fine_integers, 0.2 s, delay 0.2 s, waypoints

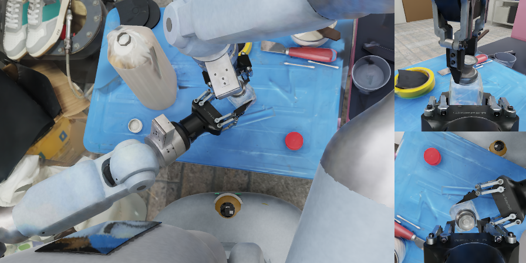R 393 -87 567, 1 0 -100, -30 95 0, 41. L 389 -91 515, 59 -66 -46, -74 -67 0, 54. Camera 143 -212 1333, 19 26 -95, 1 -96 -26
39300,-8750,56664,-4792,30993,-22,4071,38910,-9073,51486,21707,-9675,13102,5359

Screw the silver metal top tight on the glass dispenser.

39197,-8789,56561,-4647,31014,-22,6186,38953,-9023,51461,21608,-9723,13105,9282
